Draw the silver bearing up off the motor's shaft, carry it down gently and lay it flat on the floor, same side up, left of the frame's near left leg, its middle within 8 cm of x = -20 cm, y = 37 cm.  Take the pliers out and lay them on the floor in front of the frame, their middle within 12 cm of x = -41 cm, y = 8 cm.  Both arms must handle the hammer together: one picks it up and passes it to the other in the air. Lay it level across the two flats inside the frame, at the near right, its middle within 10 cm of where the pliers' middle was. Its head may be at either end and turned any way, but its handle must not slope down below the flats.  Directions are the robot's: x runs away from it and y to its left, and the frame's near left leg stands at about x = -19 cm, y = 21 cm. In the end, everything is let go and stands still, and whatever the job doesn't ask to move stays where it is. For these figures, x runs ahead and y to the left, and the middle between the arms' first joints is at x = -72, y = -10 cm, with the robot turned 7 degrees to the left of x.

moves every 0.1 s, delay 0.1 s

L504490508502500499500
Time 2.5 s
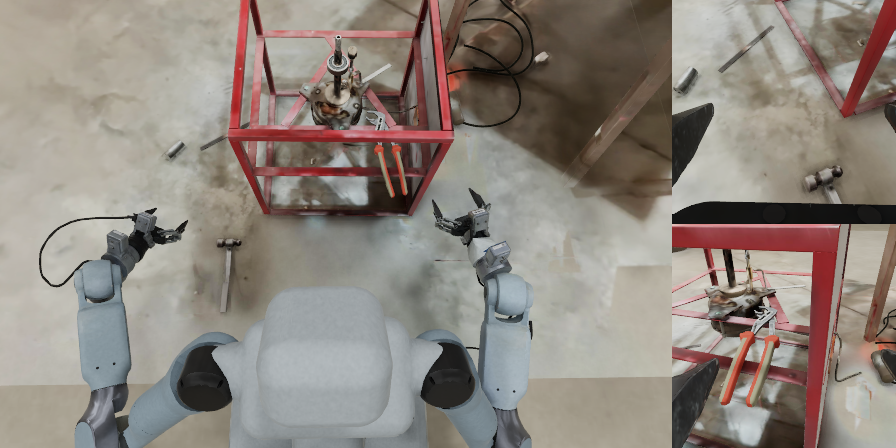C572 R578744355474526593596497528102e594756200 L384785354529557577593502463102e382745210

L508480517504501497500
L514466528506501495500
L517458534507501494500e485496523
L518454537508502494500e483492525
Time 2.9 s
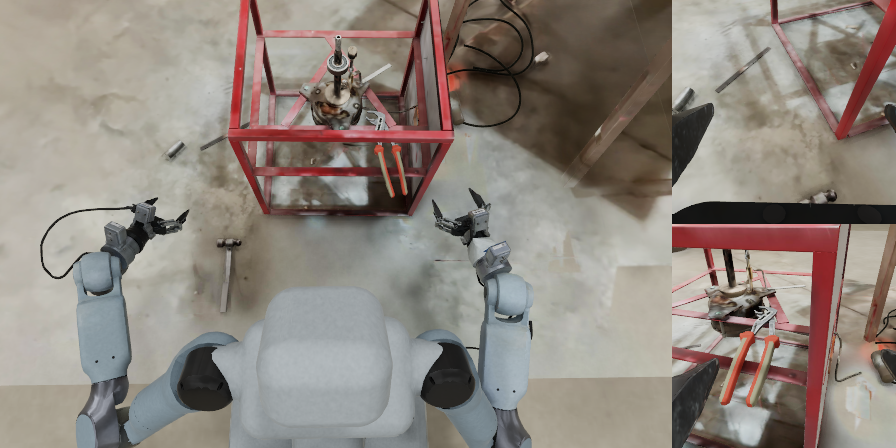C572 R578744355474526593596497528102e594756200 L388775362533551580593498463102e381746215

L518456536508502495500
L517457537508501494500
L518456537508501494500e485492529
L517455537508501494500e482485529
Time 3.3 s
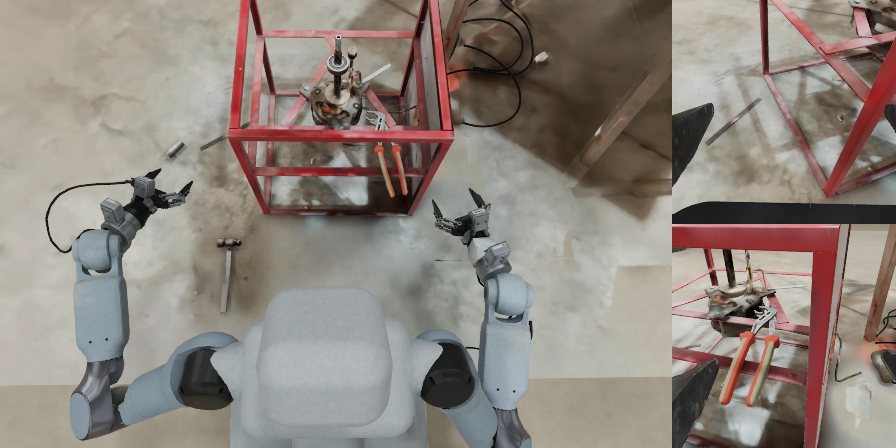C572 R578744355474526593596497528102e594756200 L396757377538538584592494461102e376745226

L517457536508502495500
L518458536508502494500
L518456536508501494500
L521458536507501495500e488484534
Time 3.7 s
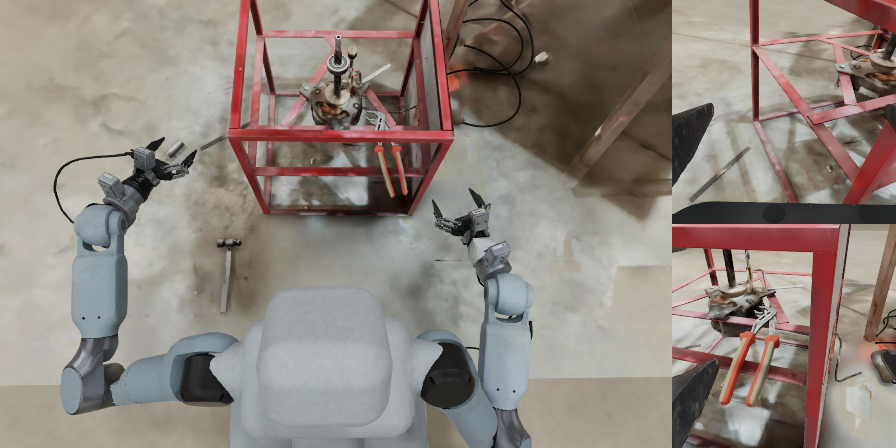C572 R578744355474526593596497528102e594756200 L404737393543523587590490458102e371741240

L525458536507501495500e488481535
L526469530504501497500
L528476526503501497500
L529479522502501498500
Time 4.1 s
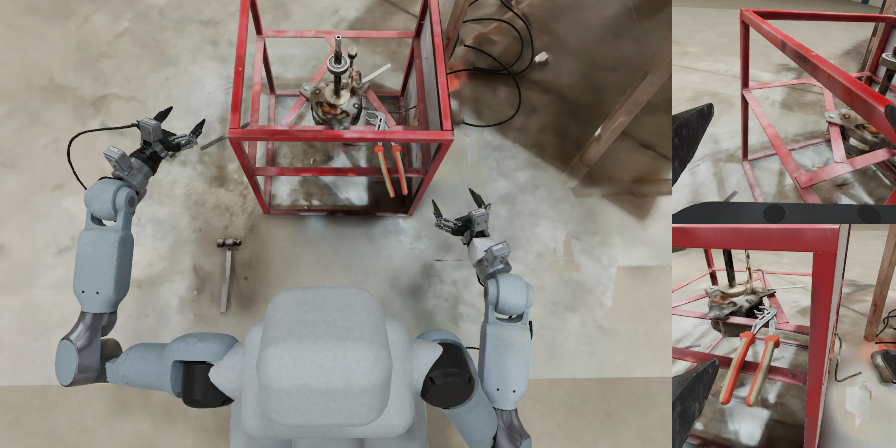C572 R578744355474526593596497528102e594756200 L413724404545515588589488457102e369738252

L530483520e501495527
L528483518501501499500e500492525
L530486516
L533490515
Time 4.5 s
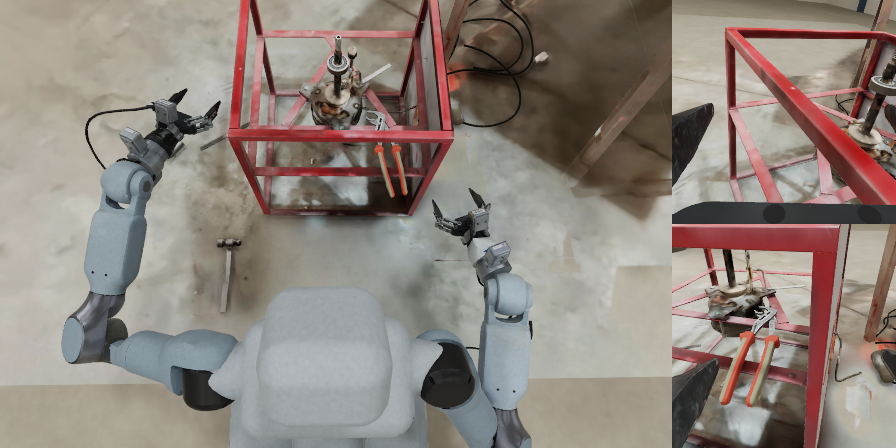C572 R578744355474526593596497528102e594756200 L424718412545513588589487456102e370737263

L534491514499500500500e506498526
L535491512498500501500e504492525
L536493511
L538495510498501501500
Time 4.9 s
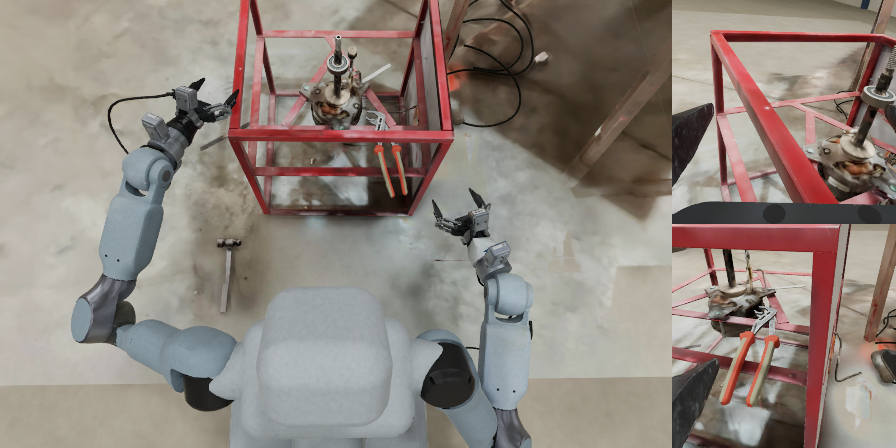C572 R578744355474526593596497528102e594756200 L436715418544515588589487457102e373737273

L538496510497501501500e509495527
L537493510498500501500e507490527
L536495510499500502500
L538498509498501502500
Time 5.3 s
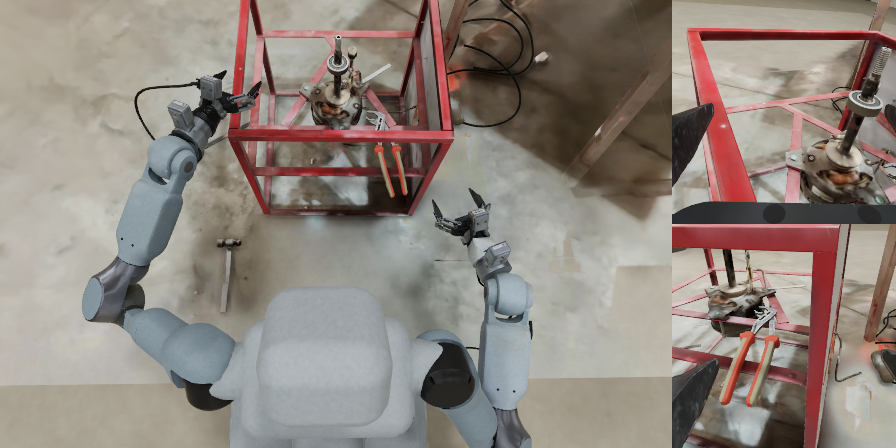C572 R578744355474526593596497528102e594756200 L450713422544519588590487458102e378737284

L537498510497501502500
L535496511e511488527
L534500512497501502500e509483526
L533505513496501504500
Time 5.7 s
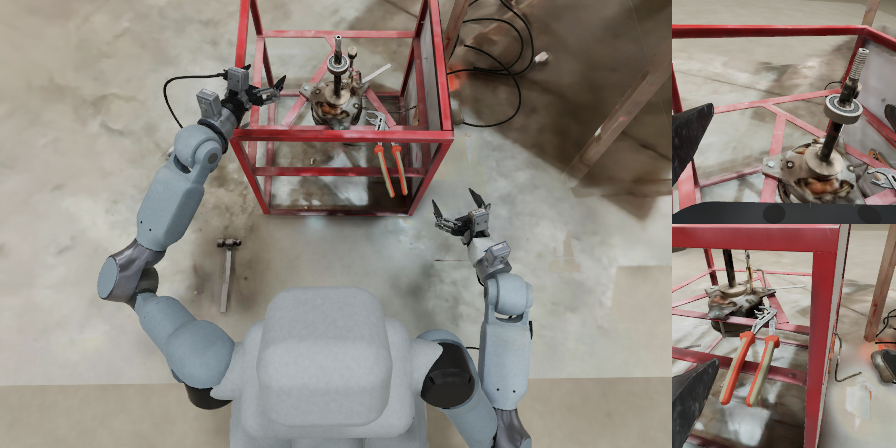C572 R578744355474526593596497528102e594756200 L465713426544523587590487458102e384736295

L534506513497501503500
L532511514497503503500e512485522
L529516515496504505500e509478521
L525516516496503506500
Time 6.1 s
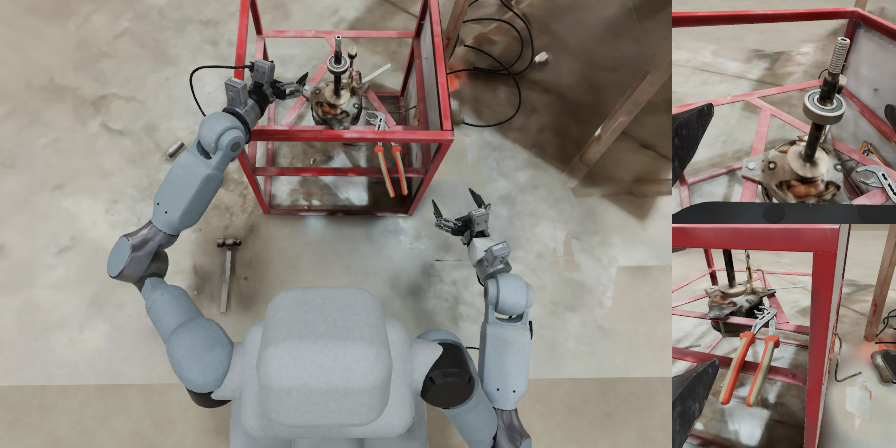C572 R578744355474526593596497528102e594756200 L478717431546529584589489455102e391731305

L526519516496504505500
L524523516496504505500e512481519
L521525516496504506500e510476518
L521523516496505507500
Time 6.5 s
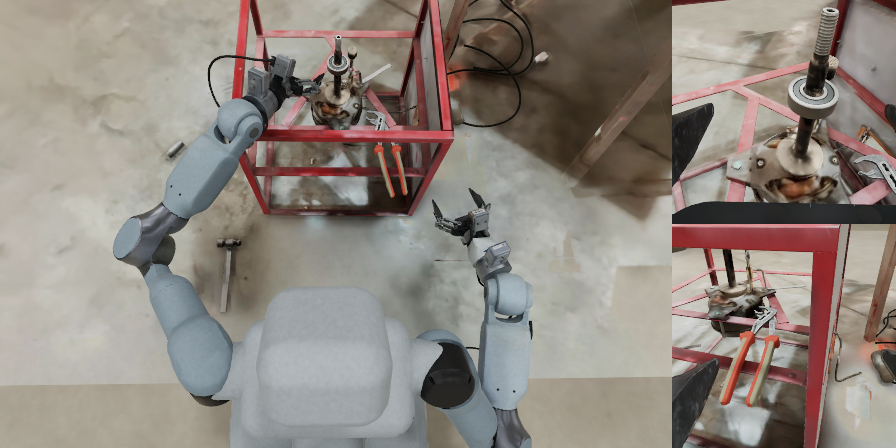C572 R578744355474526593596497528102e594756200 L489725437548537579587493451102e396725313

L522523517496505506500
L520523517496504506500
L519524519496503505500e519477518
L519523521497502504500e520475518
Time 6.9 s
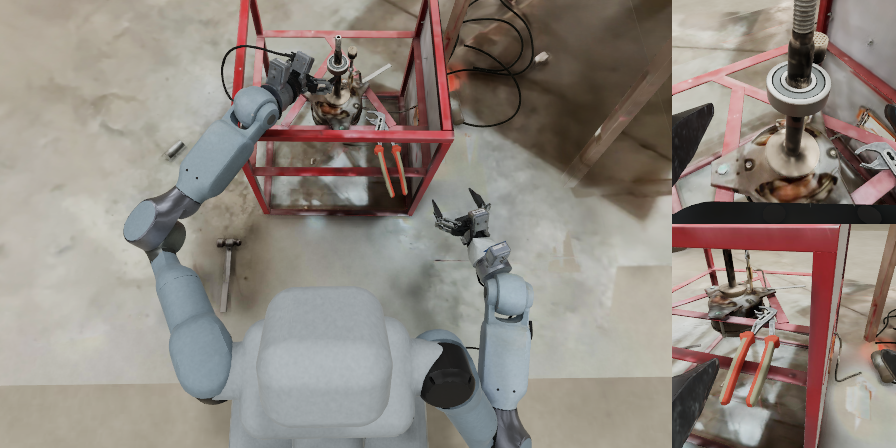C572 R578744355474526593596497528102e594756200 L498734442551545573583497445102e404719320

L514521521498501504500
L509515513499501503500
L505511512
L505509513e510486507
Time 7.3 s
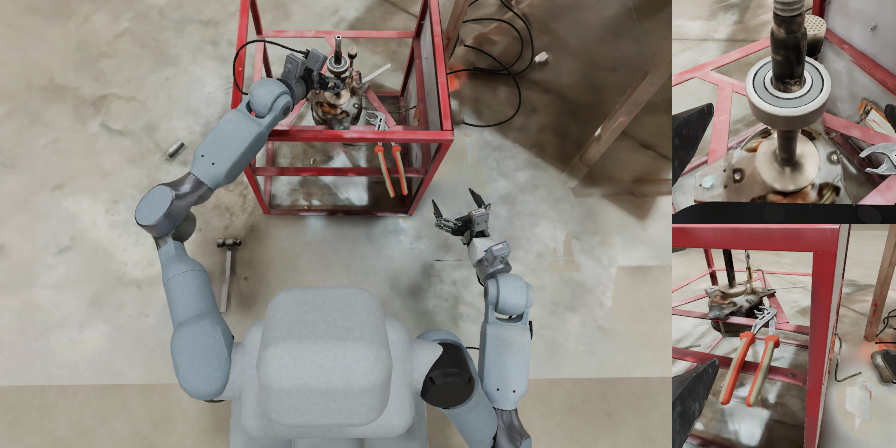C572 R578744355474526593596497528102e594756200 L504741449550549571582499443102e411712325

L507510512e511485507
L503508511
L503506509
L504505507
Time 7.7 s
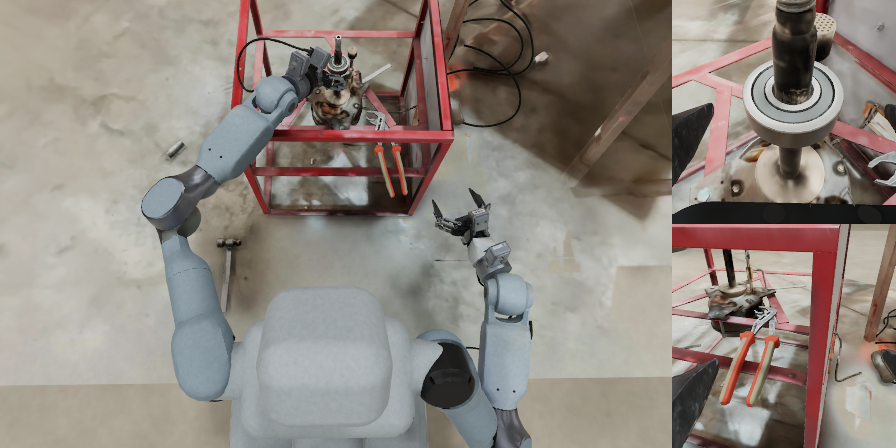C572 R578744355474526593596497528102e594756200 L507744453550549571582499443102e415709327

L503504506e506491504
L503504505e505489504
L502504506
L503504505
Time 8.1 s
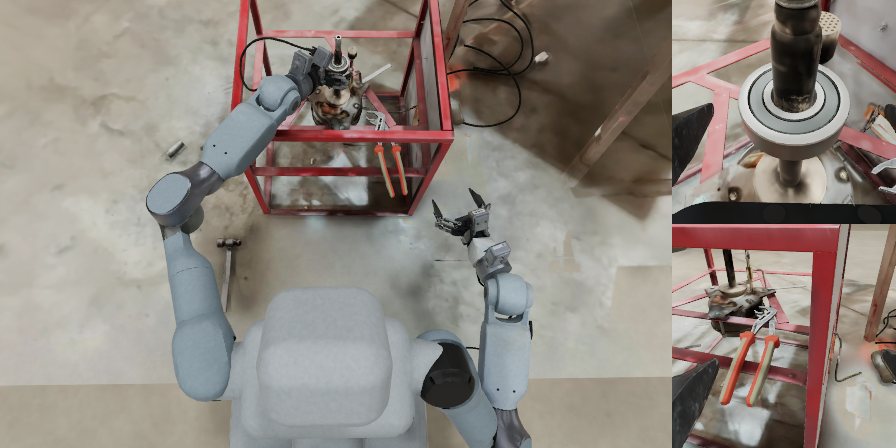C572 R578744355474526593596497528102e594756200 L509746455550549571582499443102e417707328

L502503503
hold
hold
hold
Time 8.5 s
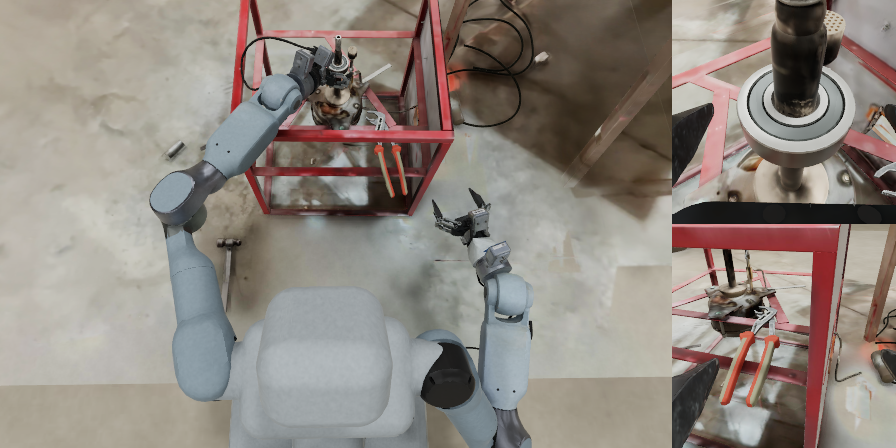C572 R578744355474526593596497528102e594756200 L509746456550549571582499443102e419707329

hold
L499499501500500500460
L497498502500500500460
L497498501500500500460
L498499501500500500460
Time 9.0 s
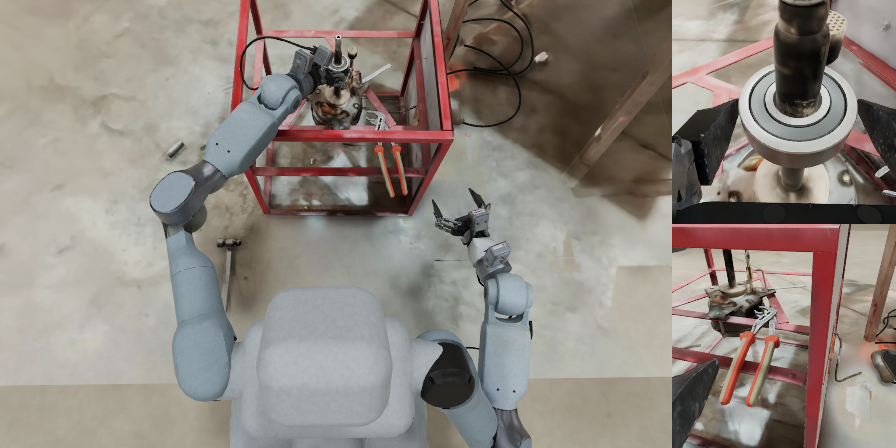C572 R578744355474526593596497528102e594756200 L509746456550549571582499443069e419707329

L499499500500500500460
L499499500500500500460
L499500500500500500460
hold
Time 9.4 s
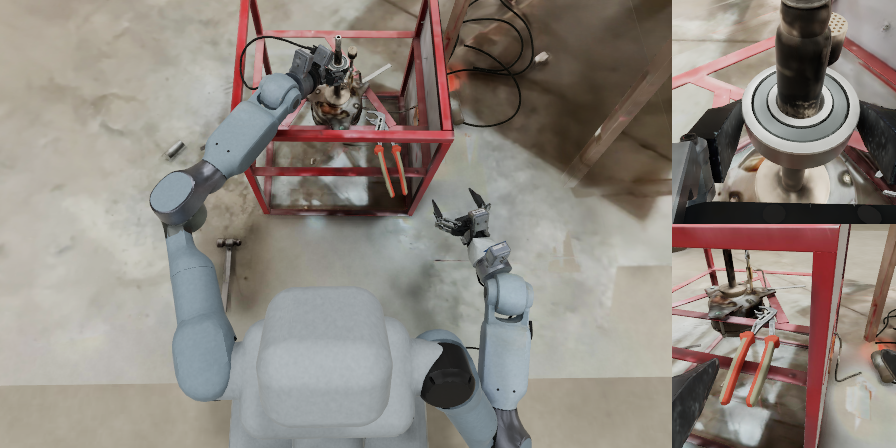C572 R578744355474526593596497528102e594756200 L509746456550549571582499443064e419707329

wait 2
L499499502
L500498503
L500493503
L500489501
L500483501e499485501
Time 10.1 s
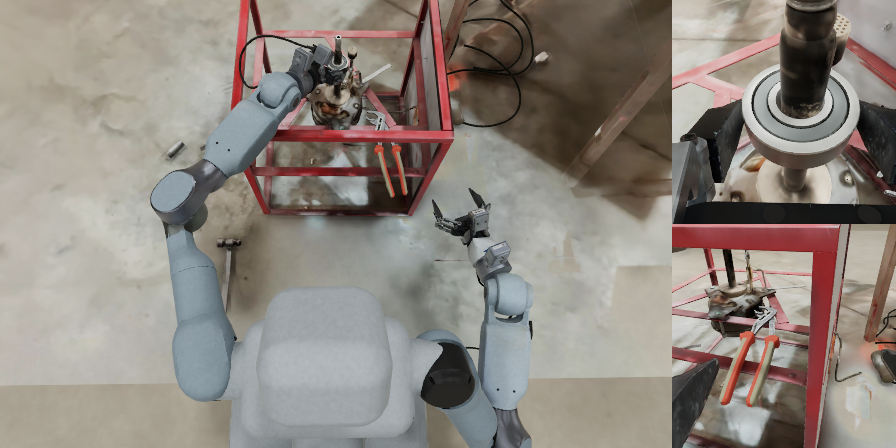C572 R578744355474526593596497528102e594756200 L508746457550550571582499443064e419706329

L501478502e499481501
L499473503
L499473502
L500472502
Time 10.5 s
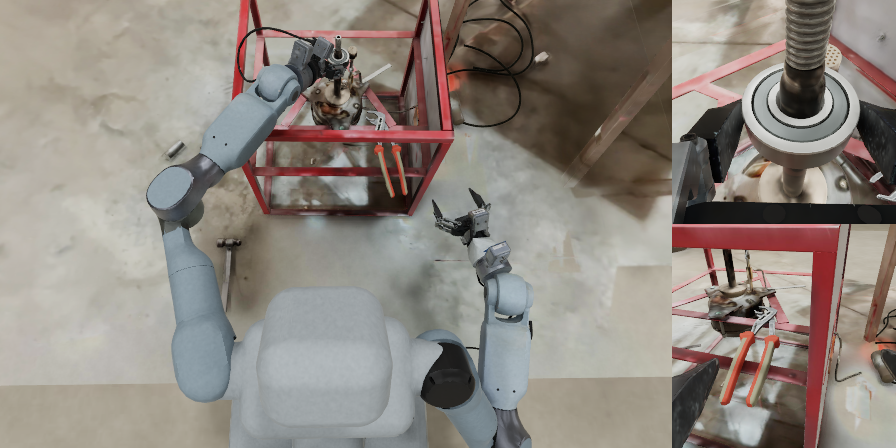C572 R578744355474526593596497528102e594756200 L508739457550550571582499442064e419701330

L501469502
L501465502
L501463503e502476500
L502462502e503473500
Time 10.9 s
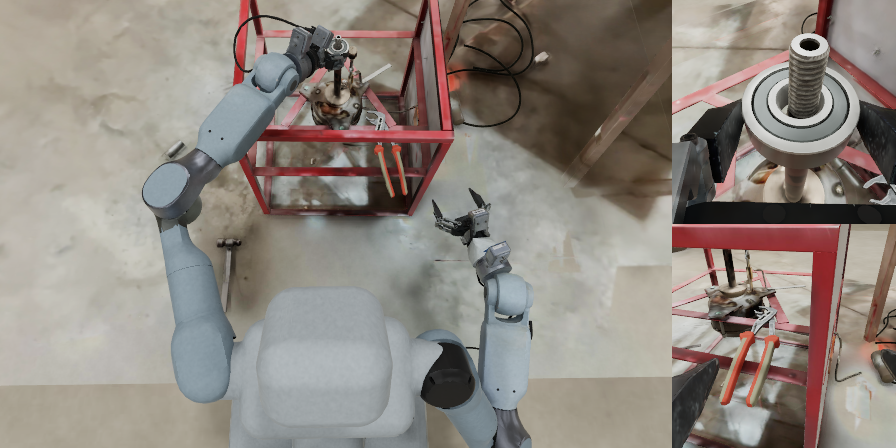C572 R578744355474526593596497528102e594756200 L508730457550550570582499443064e419696330

L500461503
L500464502
L501466502
L501477502
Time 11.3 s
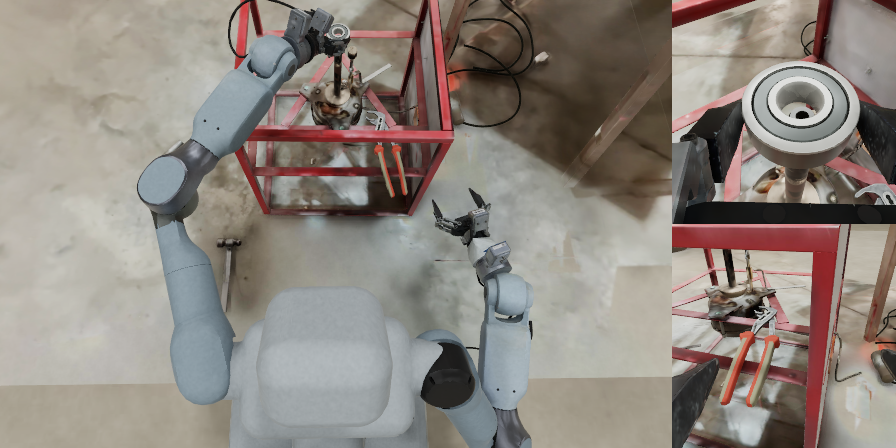C572 R578744355474526593596497528102e594756200 L508716457550550571582500443064e421687330

L501487501e502490499
L501496500e501493499
L500496501
L501494501
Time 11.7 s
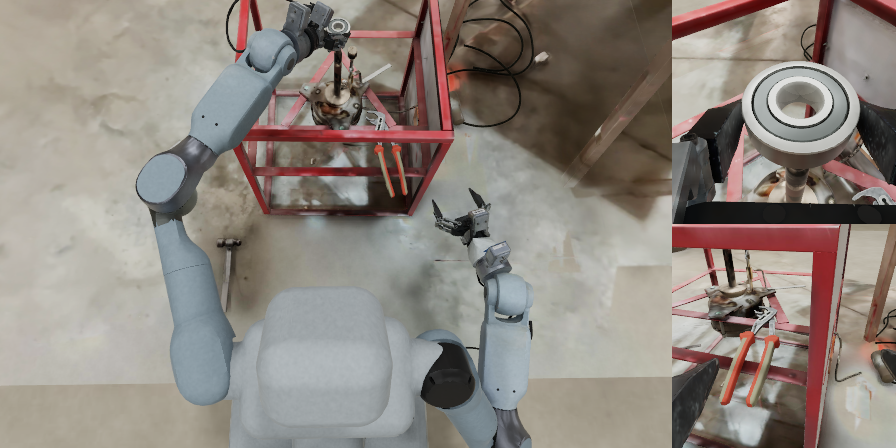C572 R578744355474526593596497528102e594756200 L508714458550550571582499443064e421685329

L502494500
L502495500
L502495500
L501495501
L501495501
L501496500
L501496500
L501496501
L501496501
L501496500
L501496500
L501496500
L501496501
L501496501
L501496500
L501496500
L501496500
L501496501
L501496501
L501496500
L486496496501499499490
L472496491
L469497492501498499490
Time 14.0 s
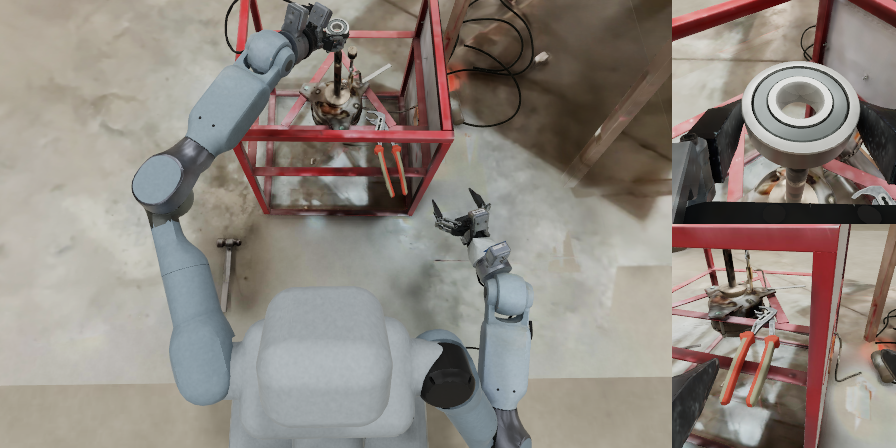C572 R578744355474526593596497528102e594756200 L505714456550549571582499443064e418684328

L472497490501498499490
L474496487501499499490e471492485
L469498488501498499490e470490483
L465497489502498500490
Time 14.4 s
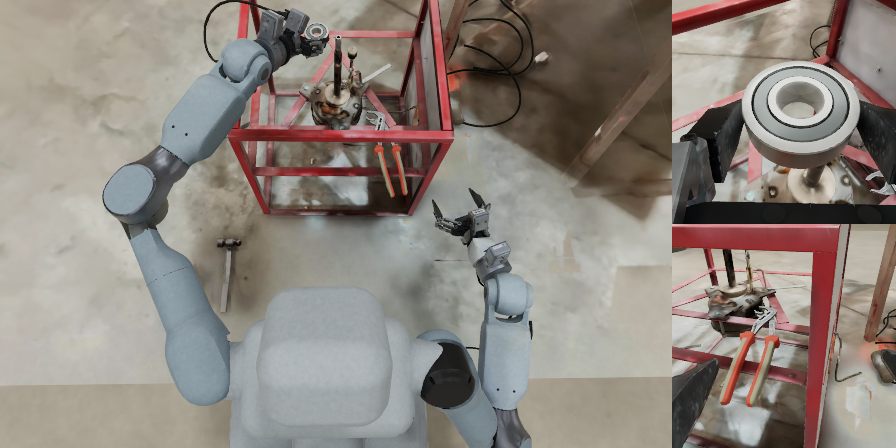C572 R578744355474526593596497528102e594756200 L492714453548548573584498446064e406684323

L468498488502498499490
L468498488
L469498488501498499490
L467497488e476494480
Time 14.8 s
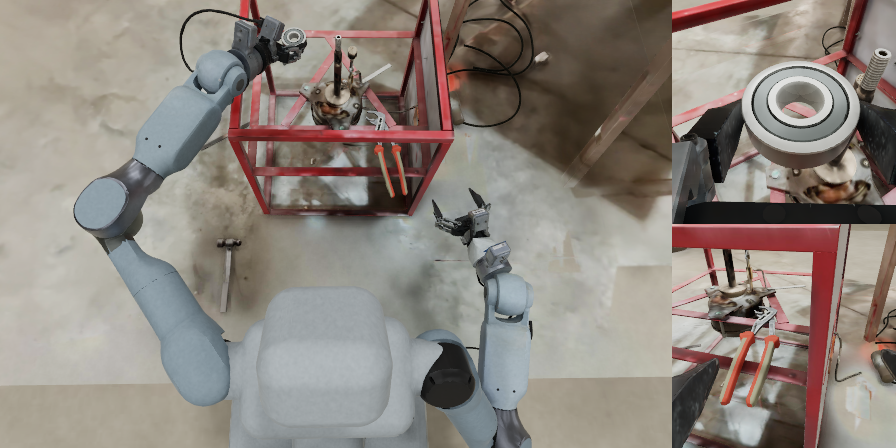C572 R578744355474526593596497528102e594756200 L478714449546547575586499449064e394683316

L468496488502498499490e478493479
L467496489502498499490
L467498488501498499490
L468498489501498499490
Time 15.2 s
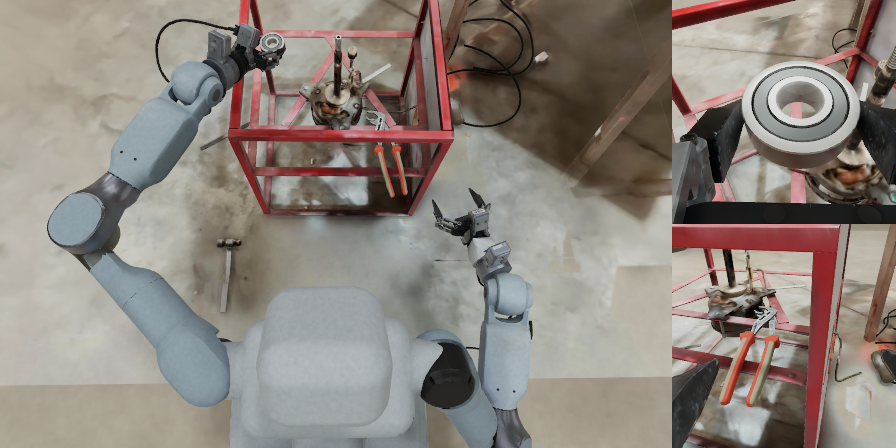C572 R578744355474526593596497528102e594756200 L464714444544545577587498451064e385683308

L467496489502498499490
L467496488
L467497489501498499490
L467497490501497499490
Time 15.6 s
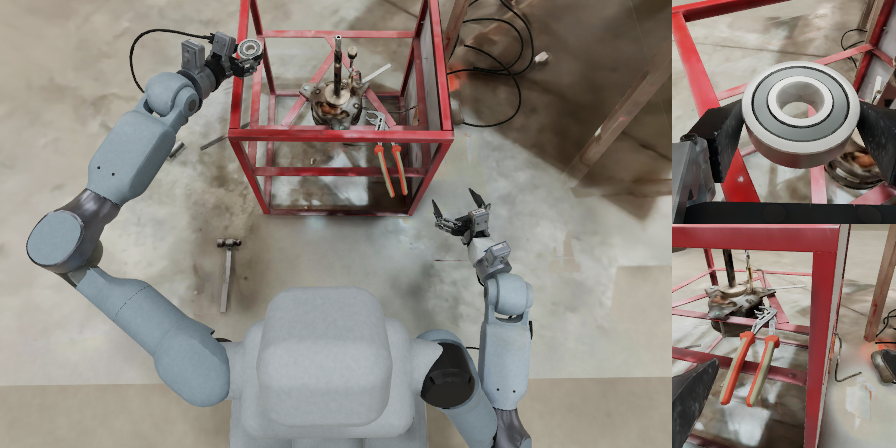C572 R578744355474526593596497528102e594756200 L450714440543544579588498453064e377684299

L467498489502498499490
L467497489502498499490
L467500489501497499490
L468502488501497499490
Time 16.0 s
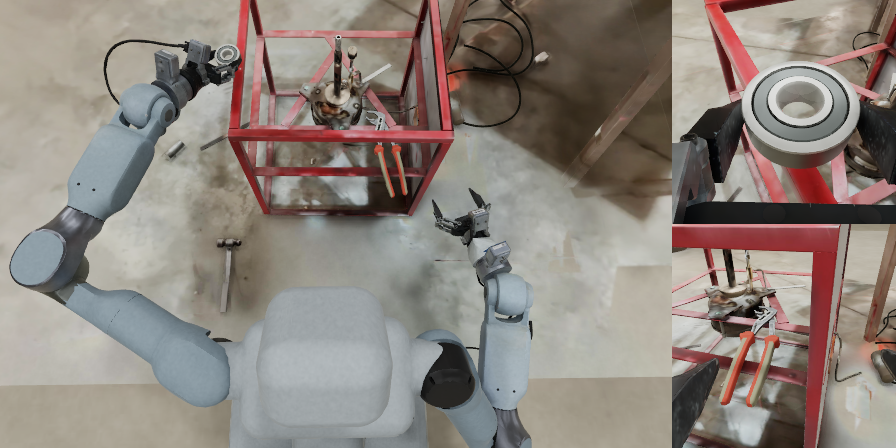C572 R578744355474526593596497528102e594756200 L436714436540542581590497457064e371686291

L469504488
L470510488501497499490
L471514488501496499490
L473519487501496500490
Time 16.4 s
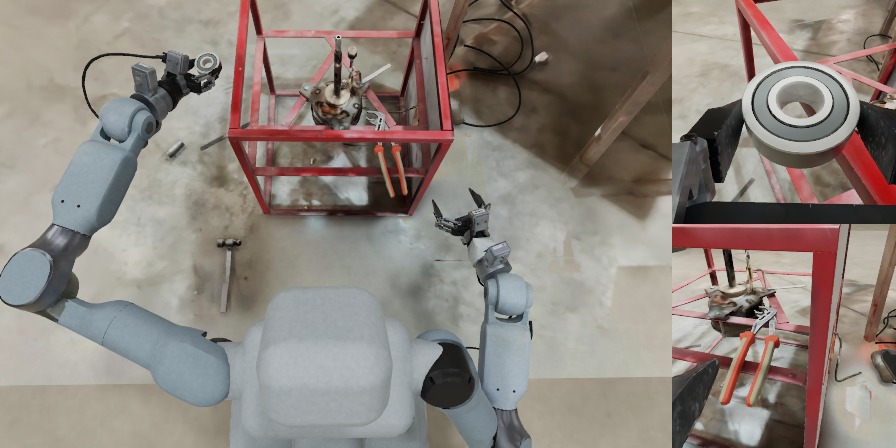C572 R578744355474526593596497528102e594756200 L423717431537541583592497461064e367688283

L477524487500496500490
L482527488500496499490
L484529488500496500490
L487533489499495500490
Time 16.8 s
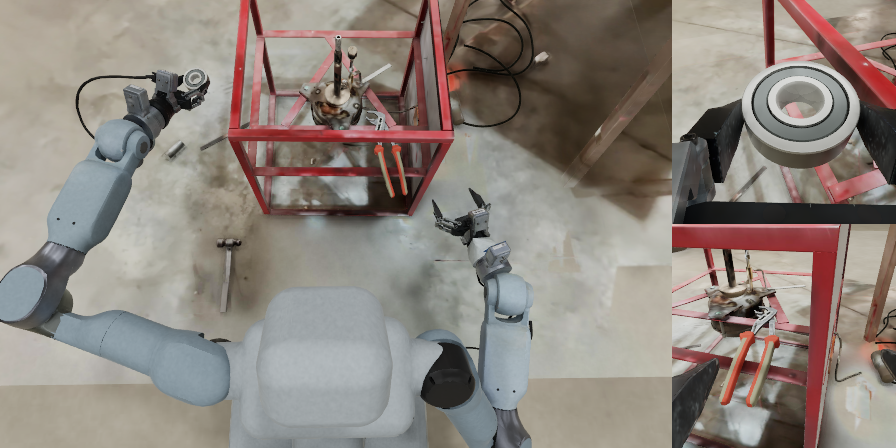C572 R578744355474526593596497528102e594756200 L413728426531540586594497467064e363692275

L492534490499495500490
L495535490499496500490
L496535491499496500490
L497536491499496500490
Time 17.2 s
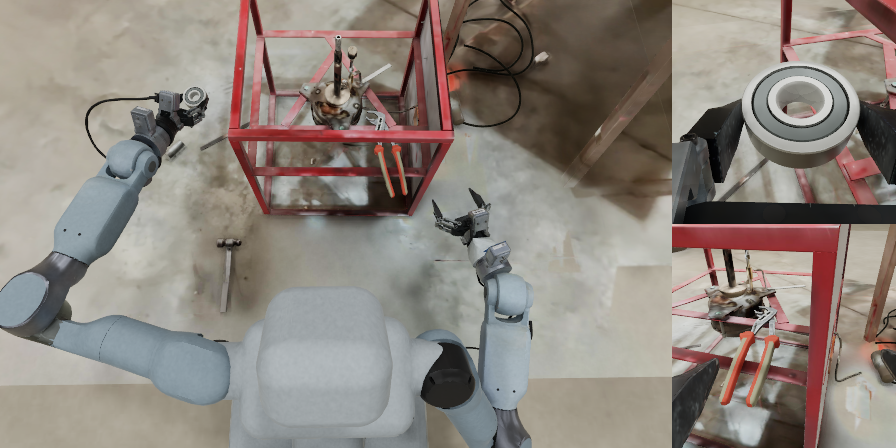C572 R578744355474526593596497528102e594756200 L409740423526541588596497473064e362694272

L499536491499496500490
L499537491499496500490
L499537492499496500490e500513500
L499537492498496500490e500514501
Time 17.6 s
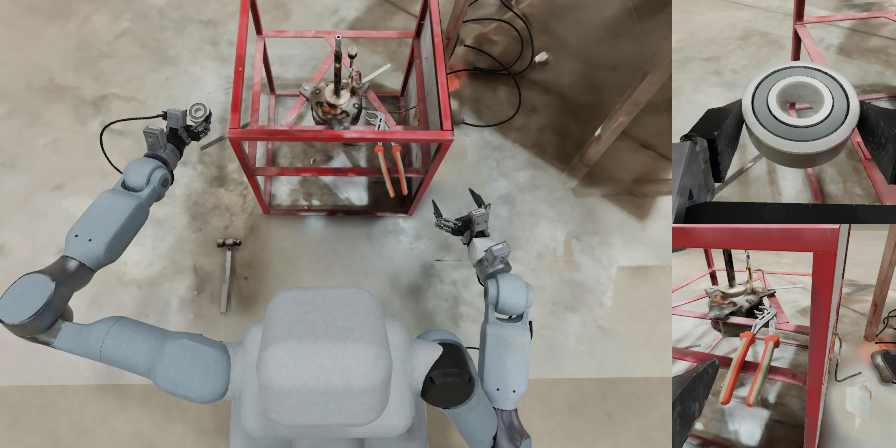C572 R578744355474526593596497528102e594756200 L408754420520542589598497479064e362697272

L499535492499496499490
L499534493500496500490
L500536492499496500490
L500537491498496500490
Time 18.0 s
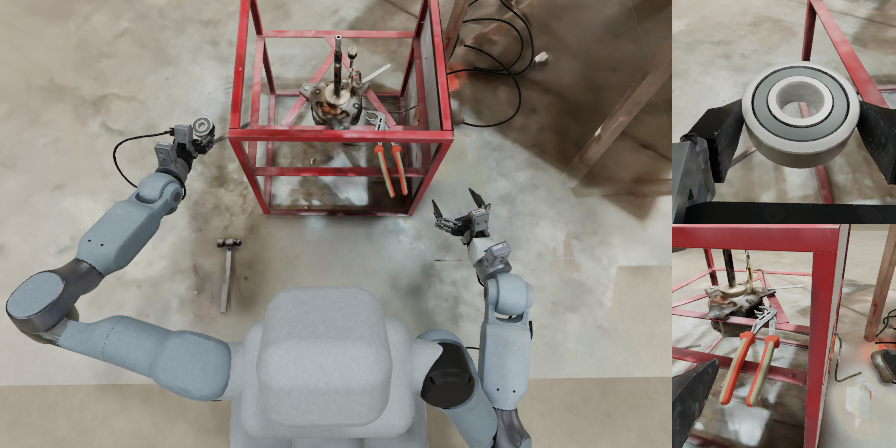C572 R578744355474526593596497528102e594756200 L406768417514543589599497486064e362701273

L499537492499495500490
L499536493499496500490
L499538492499496500490
L496537492499495501490e504517506
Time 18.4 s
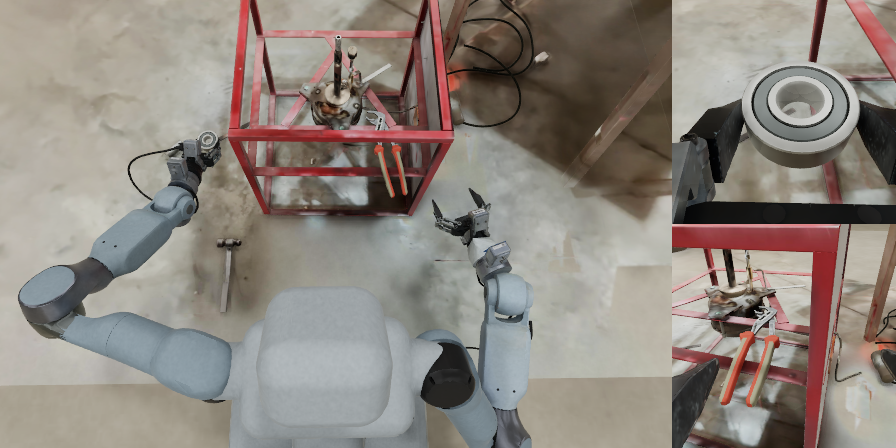C572 R578744355474526593596497528102e594756200 L406784414508544590600496493064e364705276

L497537492498495501490e504519505
L498536493499495500490
L498534494500496500490
L497535493499496500490
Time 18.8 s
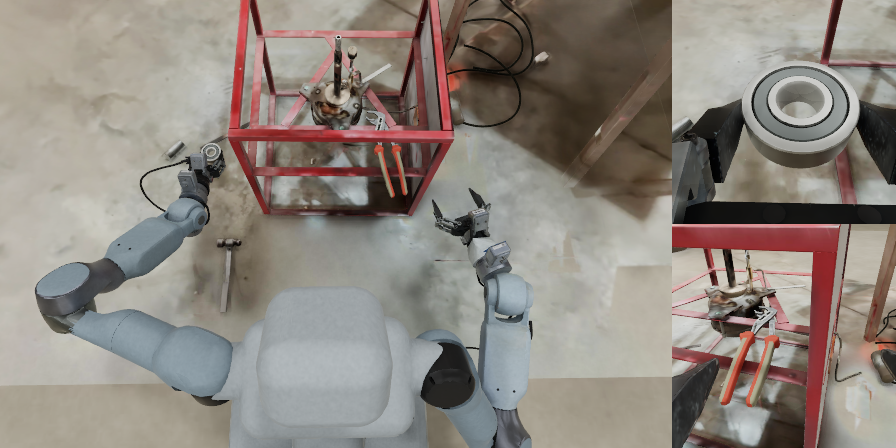C572 R578744355474526593596497528102e594756200 L405797411502545589600497499064e366711279

L495537492499495500490
L496537492499495500490
L497537491499496501490
L496537492499496501490e509523504
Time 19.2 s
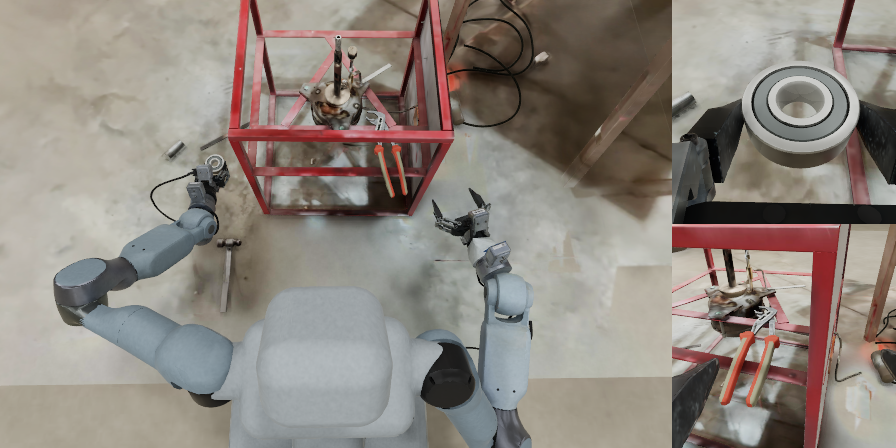C572 R578744355474526593596497528102e594756200 L404811408497546589600497505064e369717283

L496537493499495501490e510526503
L495536493499495500490
L496535493499495500490
L495535493499495500490
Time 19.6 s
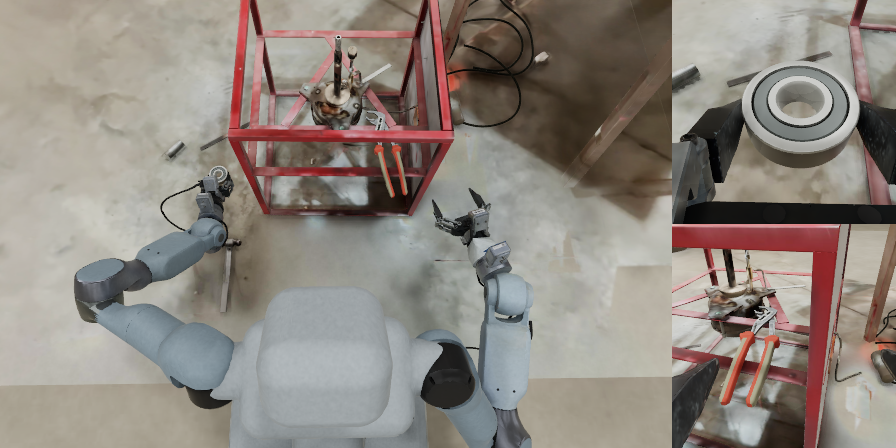C572 R578744355474526593596497528102e594756200 L403826405491547588599498511064e373726285

L496535493499495500490
L495536492499495501490
L494537492500495501490e516528499
L495536492499496501490e516529497
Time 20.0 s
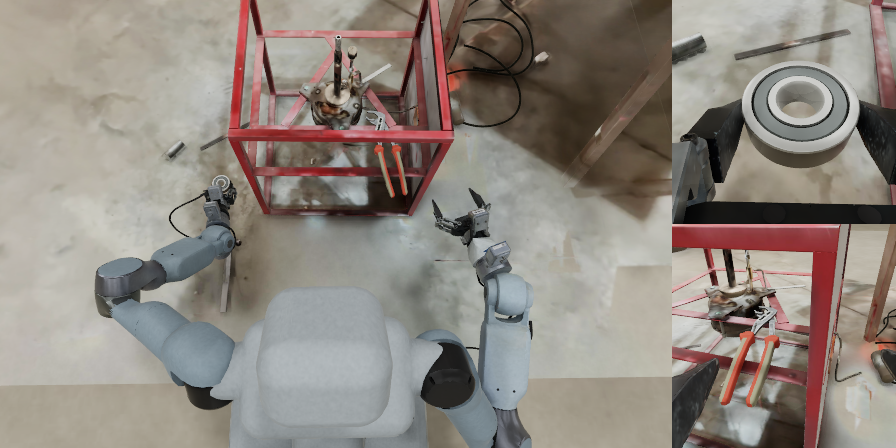C572 R578744355474526593596497528102e594756200 L402839402485548587598498518064e379735288

L493537492499495500490
L494535493500495500490
L495535493500495501490
L494536493499495501490
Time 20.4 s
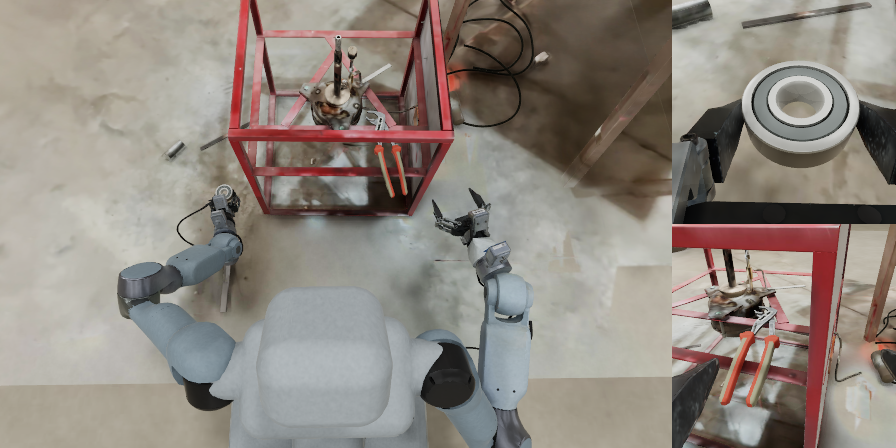C572 R578744355474526593596497528102e594756200 L401854399480548585597498524064e386746287

L494536494499496501490e524529494
L493532495499496501490e524528492
L492522494499496500490
L494517497
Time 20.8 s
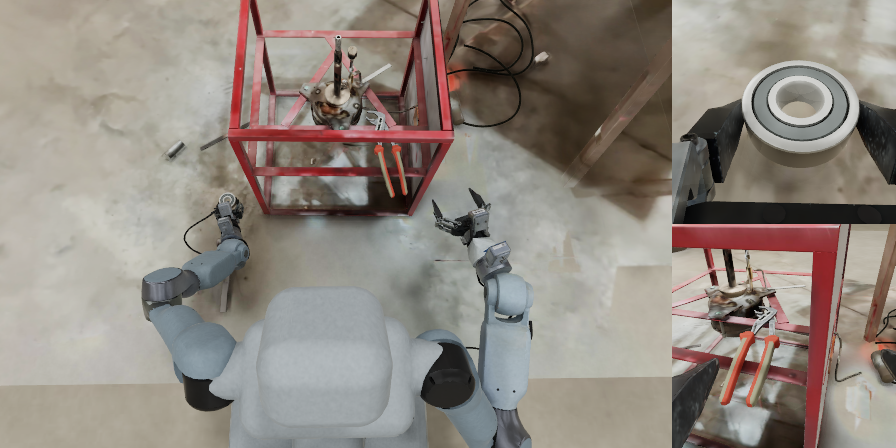C572 R578744355474526593596497528102e594756200 L401867397476550583596499529064e395756286

L496516500
L498517499
L496514499
L495510500
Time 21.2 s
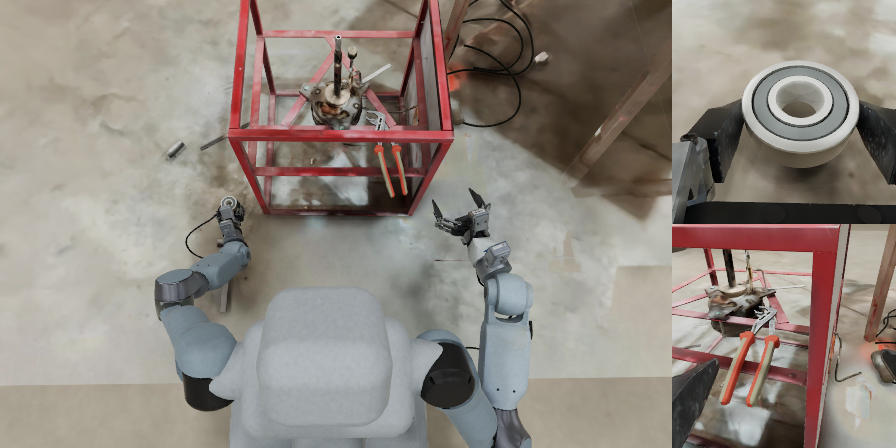C572 R578744355474526593596497528102e594756200 L400874397475550583596499529064e401760286

L496508500e511510495
L498508499e511510495
L497509498
L497508498
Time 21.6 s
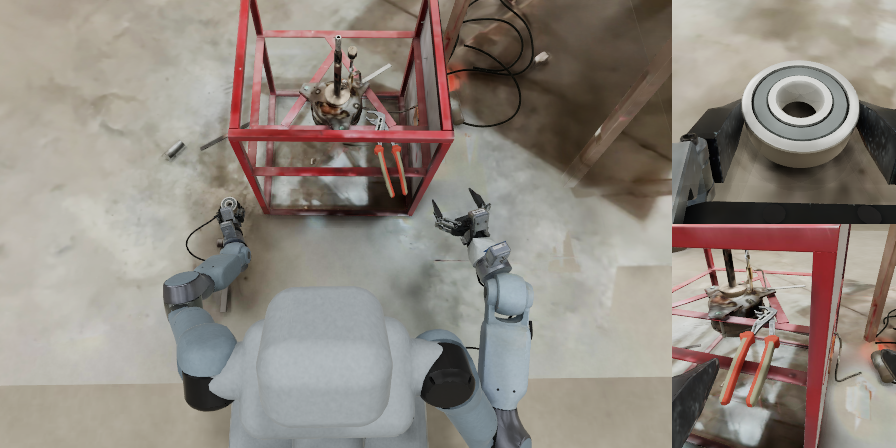C572 R578744355474526593596497528102e594756200 L400878397475550583596499529064e406764286

L497506500
L498504499
L498502499
L499501499
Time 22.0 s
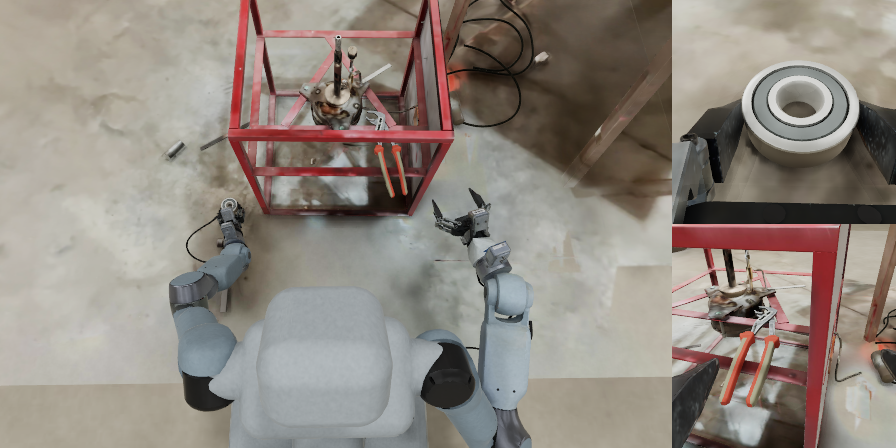C572 R578744355474526593596497528102e594756200 L399879397475549583596499529064e408765286

hold
hold
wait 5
R490508507499501501500 L500501499500500500538
R479517514498502502500 L500501499500500500538
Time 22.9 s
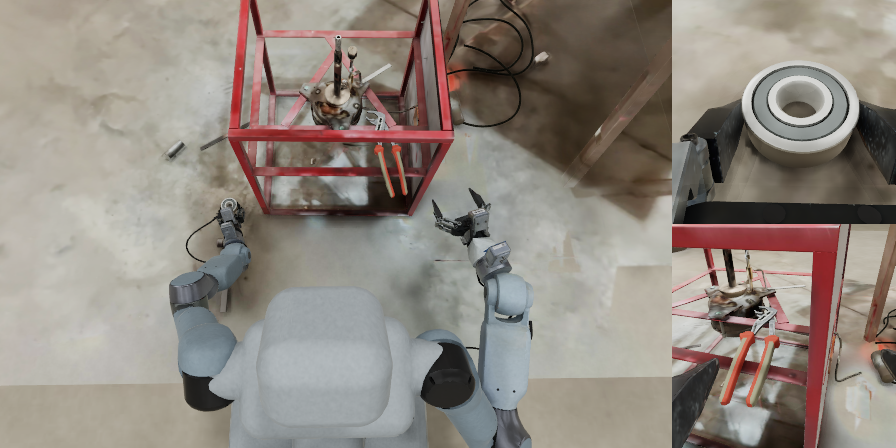C572 R578745355475526593596497527102e595756200 L399879397475549583595499530066e408765286

R475516513498501502500e514497510 L500501500500500500533
R474515514498501502500e519494512 L502493497500500500515
R473520515497501502500 L503485495
R471520515497500503500 L505482494
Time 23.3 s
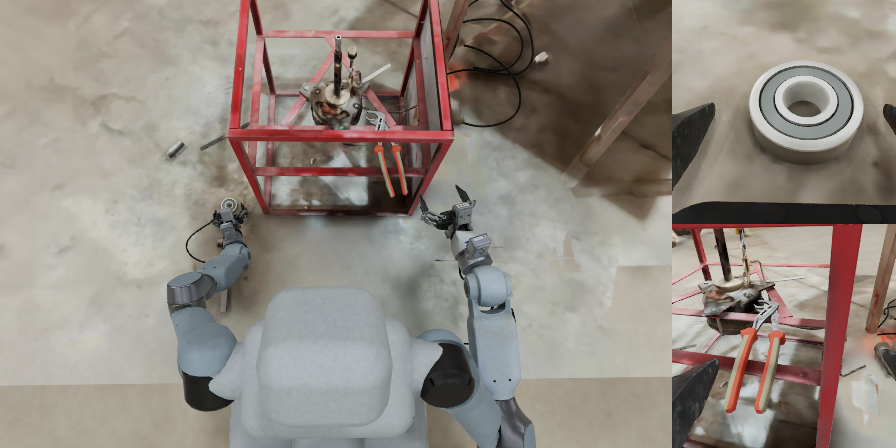C572 R570752361478528593597500523102e598757205 L398877396473549583595500531100e405764285

R473519516497501503500e512504523 L510476493
R473520517497502503500e515503525 L512468491e467484484
R472520516497501502500 L512467490e469484482
R473520517497501502500 L510482493
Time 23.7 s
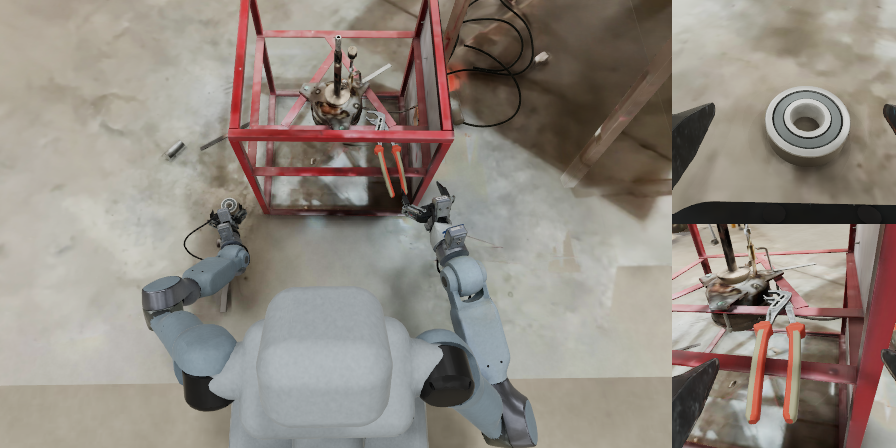C572 R560760368479531593598504520102e602760214 L399867392473549583595501531101e394758281

R474520519497502502500e502512531 L508495498
R475520519497503502500e505508532 L504500500
R477520521496504500500
R479519523496505499500
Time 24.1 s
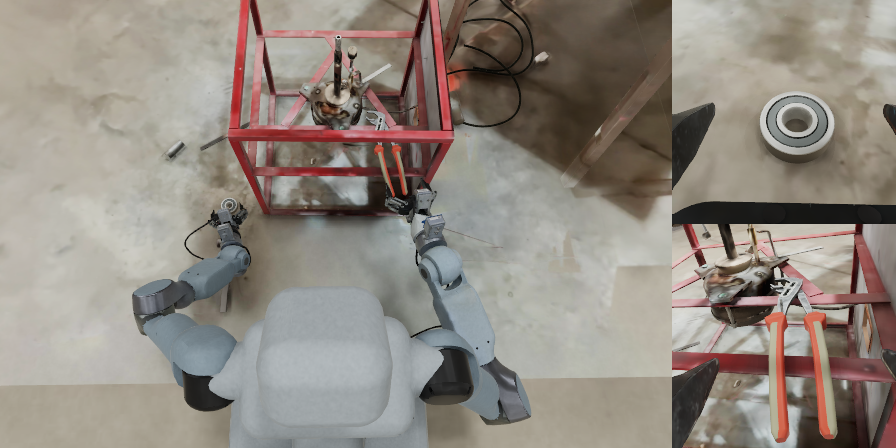C572 R551768375483535592599507515102e601765225 L401864391474549583595499530101e390756279

R480516522496505499500e490515538
R487510514498503499500e505502528
R491508513498503497500
R495509514497504497500
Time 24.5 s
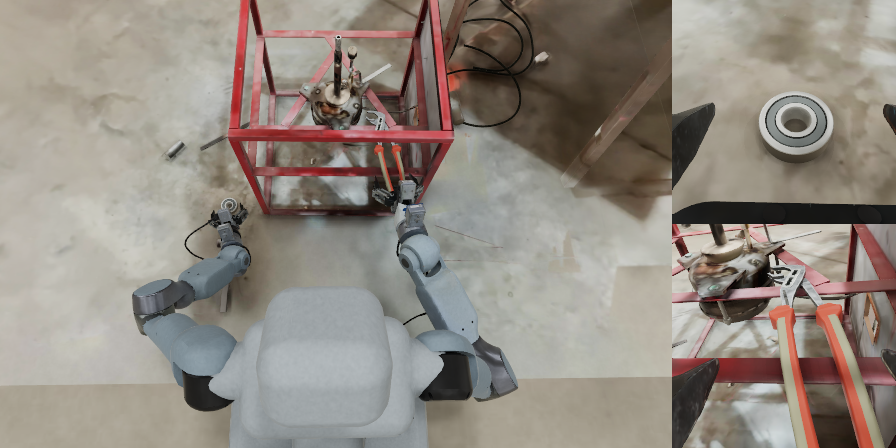C572 R546773382490540591600505508102e598770238 L401864391474549583595499530101e390756279

R493508515497504498500e497503528 Le501503495
R496506512498504498500e505498526 Le501504494
R496504510499503498500
R496504508
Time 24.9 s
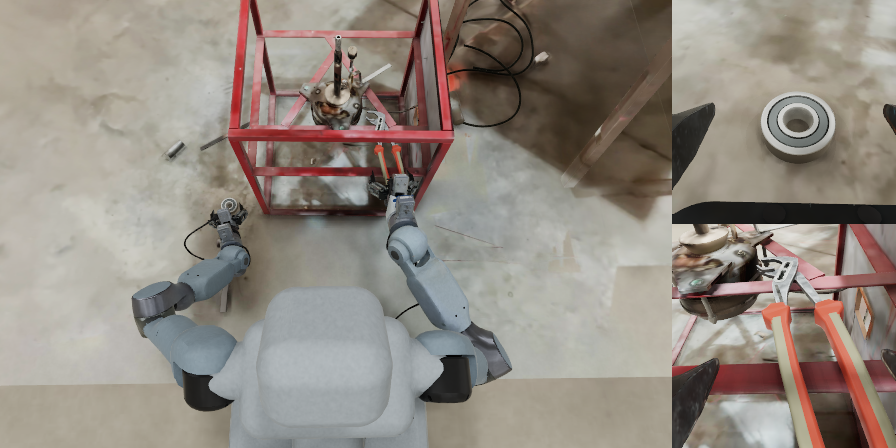C572 R544776387497543590600502502102e597771247 L400864391474549583595500530101e390757277

R497504507498502499500e507495518
R498504507498503498500e511492521
R497501508
R496504506499501499500
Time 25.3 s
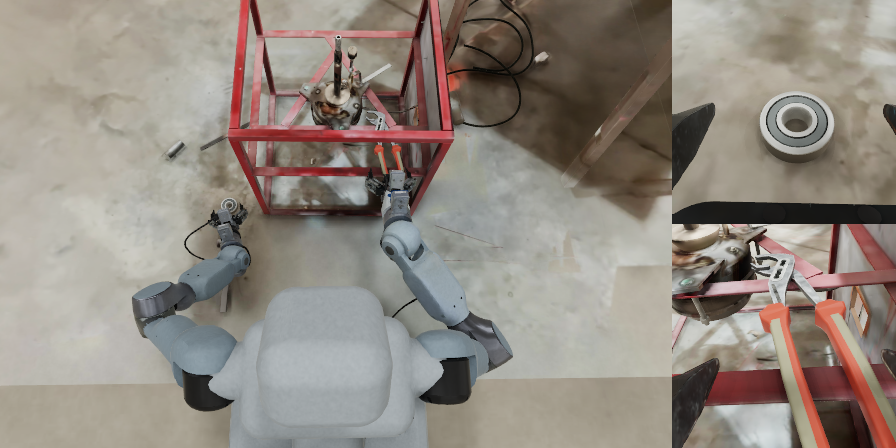C572 R543778390501545589600501499102e598770253 L401864391474549583595499530101e391757277

R500503504
R499501502e507495508
Re509494506
hold
